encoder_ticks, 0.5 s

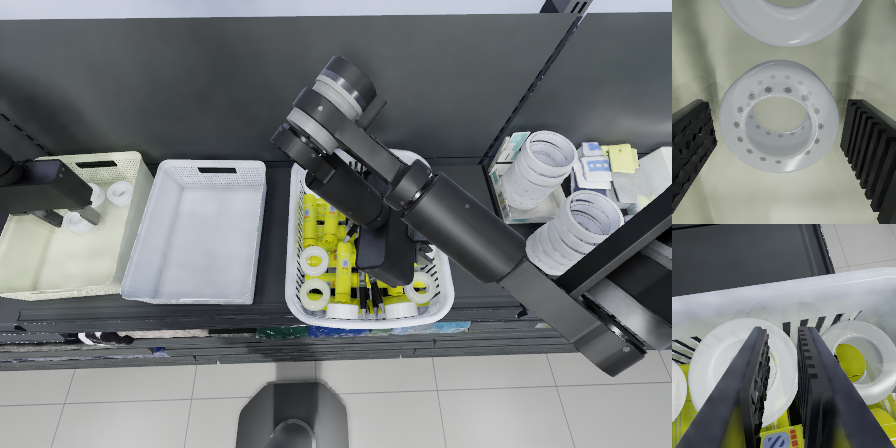R joints -45 79 37 -85 15 139 138, 433 -327 87, -11 -63 -77, -98 17 0, 13. L joints -123 -76 144 -91 -34 100 -57, 540 292 27, 0 1 -100, 7 -100 -1, 59. Camera 256 -177 554, 45 -3 -89, -3 -100 2
1535,2949,2468,1077,2224,3626,3620,13,649,1180,3688,1014,1662,3190,1396,59

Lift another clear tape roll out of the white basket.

1546,2948,2473,1062,2231,3647,3618,2,642,1175,3674,997,1656,3217,1390,56
